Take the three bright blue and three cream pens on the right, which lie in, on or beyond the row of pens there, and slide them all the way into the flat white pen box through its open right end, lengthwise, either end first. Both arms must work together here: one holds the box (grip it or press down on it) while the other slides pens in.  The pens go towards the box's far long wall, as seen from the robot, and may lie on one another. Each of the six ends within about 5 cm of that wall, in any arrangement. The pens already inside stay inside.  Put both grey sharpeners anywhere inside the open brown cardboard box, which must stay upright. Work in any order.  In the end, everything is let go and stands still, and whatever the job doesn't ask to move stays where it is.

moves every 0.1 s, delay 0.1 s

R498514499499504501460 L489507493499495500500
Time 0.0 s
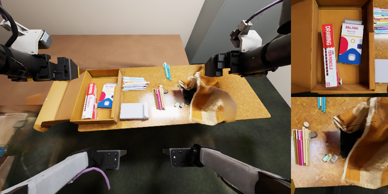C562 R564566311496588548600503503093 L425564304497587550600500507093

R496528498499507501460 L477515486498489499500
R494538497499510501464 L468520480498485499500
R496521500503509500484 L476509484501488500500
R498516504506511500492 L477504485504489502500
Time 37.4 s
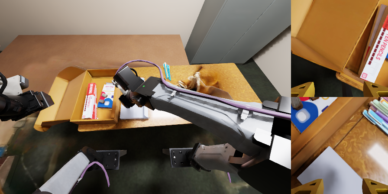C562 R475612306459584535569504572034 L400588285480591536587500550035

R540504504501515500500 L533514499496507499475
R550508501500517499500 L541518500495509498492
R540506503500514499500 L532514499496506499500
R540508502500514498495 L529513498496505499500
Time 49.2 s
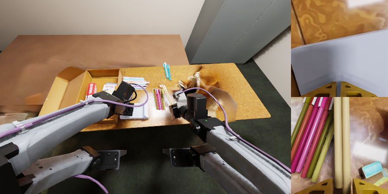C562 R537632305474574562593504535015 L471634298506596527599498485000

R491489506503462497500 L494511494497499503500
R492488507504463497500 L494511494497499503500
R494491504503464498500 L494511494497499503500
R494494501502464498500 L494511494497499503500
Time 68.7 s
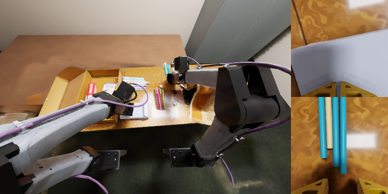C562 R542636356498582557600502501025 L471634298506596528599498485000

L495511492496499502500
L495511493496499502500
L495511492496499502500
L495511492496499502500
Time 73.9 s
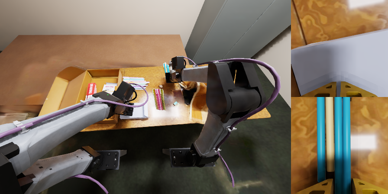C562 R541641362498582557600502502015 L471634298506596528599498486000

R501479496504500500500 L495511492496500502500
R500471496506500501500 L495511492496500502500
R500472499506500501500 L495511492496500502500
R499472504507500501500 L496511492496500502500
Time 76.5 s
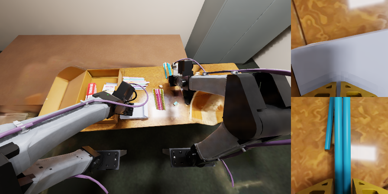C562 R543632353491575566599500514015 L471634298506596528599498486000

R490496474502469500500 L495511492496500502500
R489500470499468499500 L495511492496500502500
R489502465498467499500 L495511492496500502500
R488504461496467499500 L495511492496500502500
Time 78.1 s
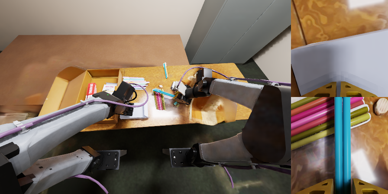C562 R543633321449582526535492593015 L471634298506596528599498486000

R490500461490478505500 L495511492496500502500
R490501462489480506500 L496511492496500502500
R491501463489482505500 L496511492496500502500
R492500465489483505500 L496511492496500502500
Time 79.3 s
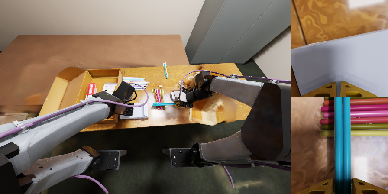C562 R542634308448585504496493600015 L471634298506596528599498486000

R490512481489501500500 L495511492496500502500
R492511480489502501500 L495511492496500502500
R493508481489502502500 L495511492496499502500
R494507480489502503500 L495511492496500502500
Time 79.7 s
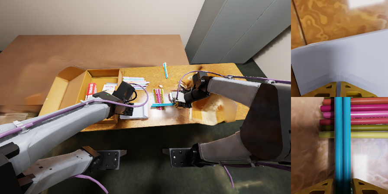C562 R541635308450587504495493600015 L471634298506596528599498486000

R493506480489501503500 L495511492496500502500
R493506480489501503500 L495511492496499502500
R493506480489501503500 L495511492496500502500
R493505481490501503500 L495511492496500502500
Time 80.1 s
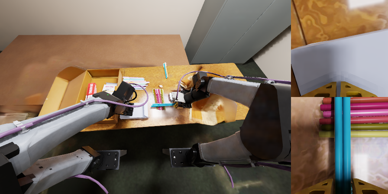C562 R541636308451587503496494600015 L471634298506596528599498486000

R494503484491501503500 L495511492496500502500
R496501487493500503500 L495511492496500502500
R497499492495500502500 L495511492496500502500
R497498496498500502500 L495511492496500502500
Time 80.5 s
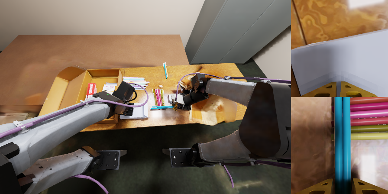C562 R540637304450587497497501600015 L471634298506596528599498486000

R497498499 L496511492496500502500
R498498501 L495511492496500502500
R499498501 L495511492496500502500
R499498501 L495511492496500502500
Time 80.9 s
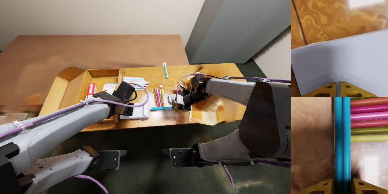C562 R540637303449586496497503600015 L471634298506596528599498486000

L496511492496500502500
L495511492496500502500
L495511492496500502500
R491498502501501501500 L495511492496500502500
R482498504502503502500 L495511492496500502500
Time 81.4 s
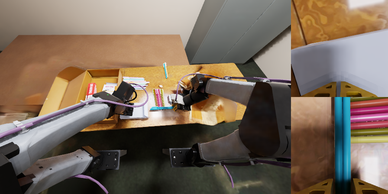C562 R539637303449586496497503600014 L471634298506596528599498486000

R477498504502503501500 L495511492496500502500
R477497508504503500500 L495511492496500502500
R477496513506503499500 L496511492496500502500
R475496514507503497500 L496511492496500502500
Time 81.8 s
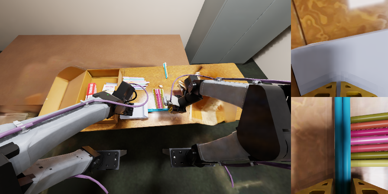C562 R532638300448585492496507600014 L471634298506596528599498486000

R471497515507503497500 L495511492496500502500
R469496516507504498500 L495511492496499502500
R469498518507505498500 L495511492496500502500
R469499520507505498500 L495511492496500502500
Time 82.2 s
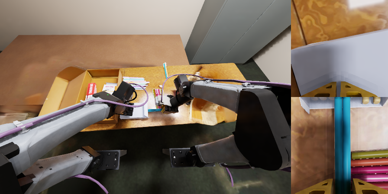C562 R522637300449585491495508600014 L471634298506596528599498486000

R470499519507504501500 L495511492496500502500
R474500519507504502500 L495511492496500502500
R480500520506504503500 L495511492496500502500
R483503518505504503500 L495511492496500502500
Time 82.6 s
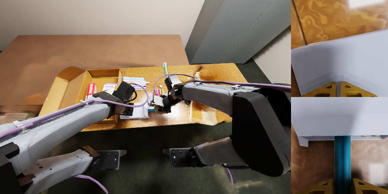C562 R512637299448585491495508600014 L471634298506596528599498486000

R484504516505503503500 L495511492496500502500
R484503515505502503500 L496511492496500502500
R485502514505501503500 L496511492496500502500
R486502513505501503500 L495511492496500502500
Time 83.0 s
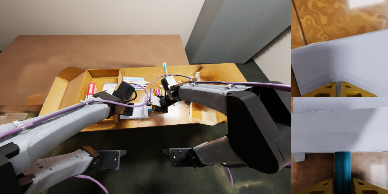C562 R508639299447584491497509600014 L471634298506596528599498486000

R487502513506500503500 L495511492496499502500
R486501513507500503500 L495511492496500502500
R487501513507499503500 L495511492496500502500
R490502513506500502500 L495511492496499502500
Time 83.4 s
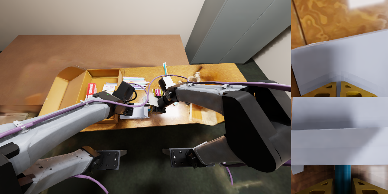C562 R506639299446584491497508600014 L471634298506596528599498486000

R493502512505500502500 L495511492496500502500
R495501513505501502500 L495511492496500502500
R495501513505501502500 L495511492496500502500
R495500513505501502500 L495511492496500502500
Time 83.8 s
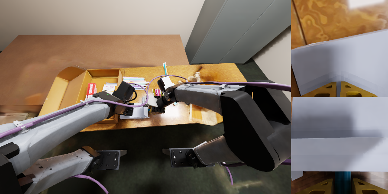C562 R505639299446584491496508600014 L471634298506596528599498486000

R495500513505500502500 L495511492496500502500
R496500511505500502500 L495511492496500502500
R496499509504500501500 L495511492496500502500
R497498507503500501500 L496511492496500502500
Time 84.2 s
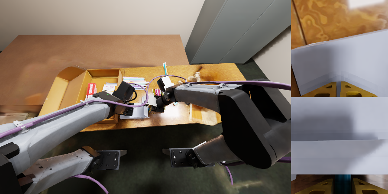C562 R504640301445583493496505600014 L471634298506596528599498486000

R498499504 L496511492496500502500
R499499503 L495511492496500502500
R500499502 L495511492496500502500
R500499502 L495511492496500502500
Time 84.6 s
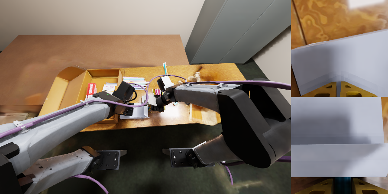C562 R503640302445583495496504600014 L471634298506596528599498486000

R500498502 L495511492496500502500
R500498502 L495511492496500502500
R500498502 L495511492496500502500
L495511492496500502500
L495511492496500502500
L496511492496500502500
L496511492496500502500
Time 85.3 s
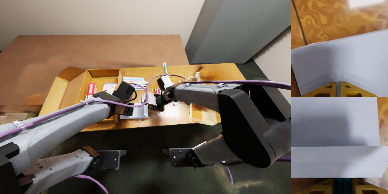C562 R503639303445583495496503600014 L471634298506596528599498486000

L495511492496500502500
L495511492496500502500
L495511492496500502500
R500500500501500500514 L495511492496500502500
R500500500501500500512 L495511492496500502500
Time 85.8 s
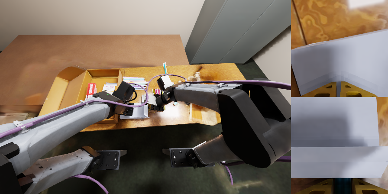C562 R503639303444583495496503600017 L471634298506596528599498486000

R500500500500500500507 L496511492496500502500
L496511492496500502500
L495511492496500502500
L495511492496499502500
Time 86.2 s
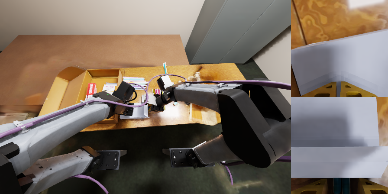C562 R503639303444583495496503600026 L471634298506596528599498486000

R505491500503502501500 L495511492496500502500
R511482501507504502500 L495511492496500502500
R520475509505509502500 L495511492496499502500
R529472516503514501500 L495511492496500502500
R529480517499515500500 L495511492496500502500
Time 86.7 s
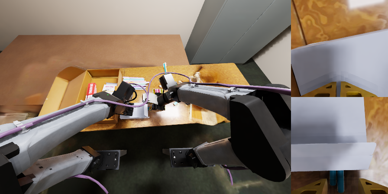C562 R505634305443582502500497600026 L471634298506596528599498486000

R529483519495516500500 L495511492496500502500
R528480523495517500500 L495511492496500502500
R527480525495517500500 L495511492496500502500
R524486524496520500500 L495511492496500502500
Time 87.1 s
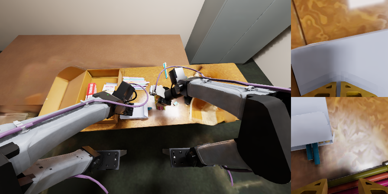C562 R514629313443582510516499599026 L471634298506596528599498486000

R520494521495523500500 L495511492496500502500
R519500522496527500500 L496511492496500502500
R520502529497529499500 L496511492496500502500
R521502536500531499500 L495511492496500502500
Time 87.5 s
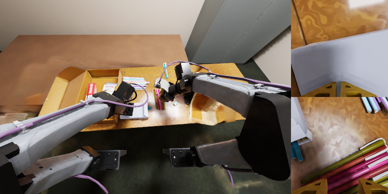C562 R518627318444582516532503595026 L471634298506596528599498486000

R521503540501532499500 L495511492496500502500
R521503542502532498500 L495511492496499502500
R522503544503533498500 L495511492496500502500
R523500546504533498500 L495511492496500502500
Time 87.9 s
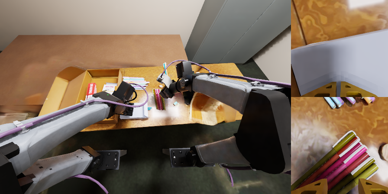C562 R522628327452583529559506581026 L471634298506596528599498486000

R523498548505533499500 L495511492496500502500
R524497549505534499500 L495511492496500502500
R524497549505534499500 L495511492496500502500
R525497548505534498500 L495511492496500502500
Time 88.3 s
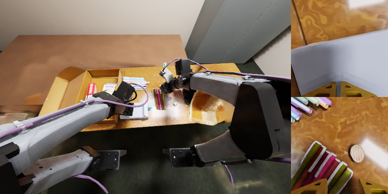C562 R525630336461583539576506564026 L471634298506596528599498486000

R525496548506534498500 L496511492496500502500
R525496547506534498500 L495511492496500502500
R524496545506533498500 L495511492496500502500
R520495535506526498500 L495511492496500502500
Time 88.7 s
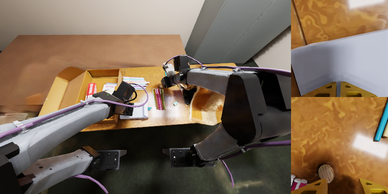C562 R530631348476584549593505537026 L471634298506596528599498486000

R519496531506525498500 L496511492496500502500
R517497528505524498500 L495511492496500502500
R515498528505522497500 L495511492496500502500
R512501523505517497500 L495511492496500502500
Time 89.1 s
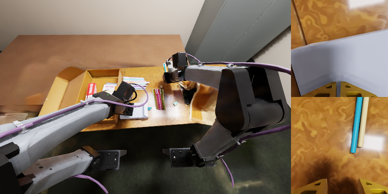C562 R534632354486584553598505519026 L471634298506596528599498486000

R509504517505511497500 L496511492496500502500
R508505514505508497500 L495511492496500502500
R507504515505506497500 L495511492496500502500
R506503516506505497500 L495511492496500502500
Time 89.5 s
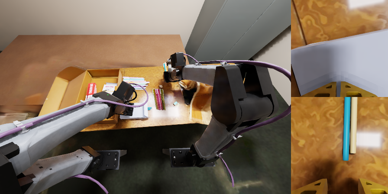C562 R536634357492584553600504509026 L471634298506596528599498486000

R506502517506504498500 L495511492496500502500
R506500517506504498500 L495511492496500502500
R506497516507504498500 L495511492496500502500
R506495515507504498500 L495511492496500502500
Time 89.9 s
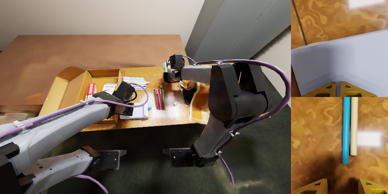C562 R536637358492585553600504508026 L471634298506596528599498486000

R506494514506504498500 L496511492496500502500
R506495513506504497500 L496511492496500502500
R507495512506504497500 L495511492496500502500
R507495512505504497500 L495511492496499502500
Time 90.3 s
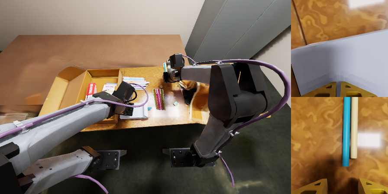C562 R535637359492584553600504508026 L471634298506596528599498486000

R506496510505504498500 L495511492496500502500
R504497508503503499500 L495511492496500502500
R503498505 L495511492496500502500
R502499502 L495511492496500502500
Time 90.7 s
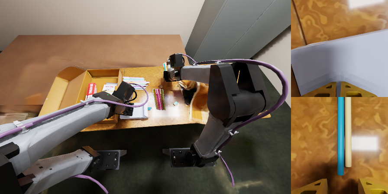C562 R537636362495582557600502505026 L471634298506596528599498486000

L495511492496500502500
L495511492496500502500
L495511492496500502500
R500504505 L496511492496500502500
R501507511 L496511492496500502500
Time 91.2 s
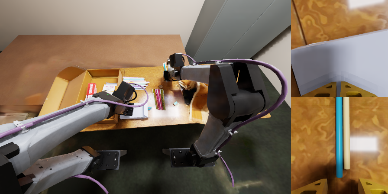C562 R537636362496582558600502505026 L471634298506596528599498486000

R501511513499500500500 L495511492496500502500
R501512510 L495511492496500502500
R501512506 L495511492496500502500
R501511504498500500500 L495511492496500502500
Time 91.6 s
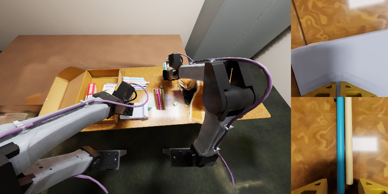C562 R536639366496582557600502505026 L471634298506596528599498486000

R501507502 L495511492496500502500
R502504501 L495511492496500502500
R502503498 L496511492496500502500
R502503498 L495511492496500502500
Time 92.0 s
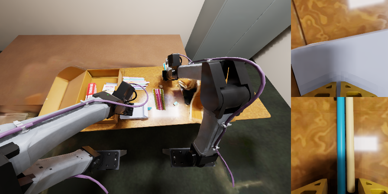C562 R536641367496582557600502505026 L471634298506596528599498486000

R502503498499500500495 L495511492496500502500
R502503498499500500495 L495511492496500502500
R502503498499500500492 L495511492496500502500
R502503498499500500492 L495511492496500502500
R502503498499500500492 L495511492496500502500
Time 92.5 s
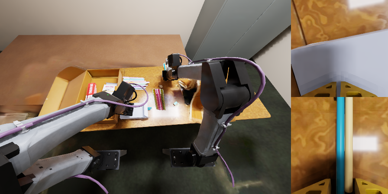C562 R536641367496582557600502505018 L471634298506596528599498486000

R502503498499500500493 L496511492496500502500
R501503498499500500493 L496511492496500502500
R501503498499500500495 L495511492496500502500
R500503498499500500506 L495511492496500502500
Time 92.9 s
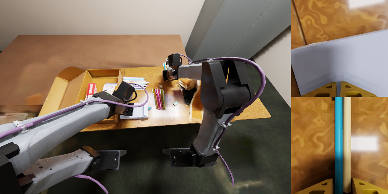C562 R536641367496582557600502504015 L471634298506596528599498486000

R500495498500500500500 L495511492496500502500
R500487498502500500500 L495511492496500502500
R500480498503500500500 L495511492496500502500
R500472498505500501500 L495511492496500502500
R500473498505500501500 L496511492496500502500
R500473498505500501500 L495511492496500502500
R500476498504500501500 L495511492496500502500
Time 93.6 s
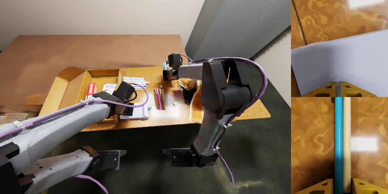C562 R537640367496582557600502504015 L471634298506596528599498486000

R500479497503500500500 L495511492496500502500
R500480497503500500500 L496511492496500502500
R500482498503500500500 L496511492496500502500
R500489498 L495511492496500502500
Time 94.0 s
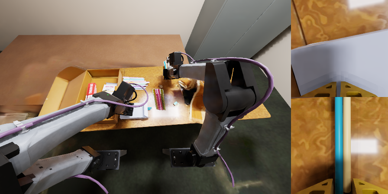C562 R537636367496580560600502504015 L471634298506596528599498486000

R500498498 L495511492496500502500
R500505497 L495511492496500502500
R500505497 L495511492496500502500
R500504498 L495511492496500502500
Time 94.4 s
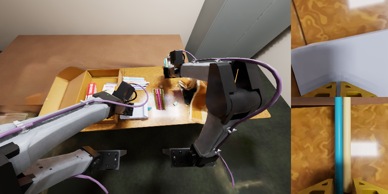C562 R537633367495579561600502504015 L471634298506596528599498486000

R500504498 L495511492496500502500
R500503499 L495511492496500502500
R499503499 L495511492496500502500
R499502500 L495511492496500502500
R499502500 L496511492496500502500
R500502500 L496511492496500502500
L495511492496500502500
R499502500 L495511492496500502500
L495511492496500502500
L495511492496500502500
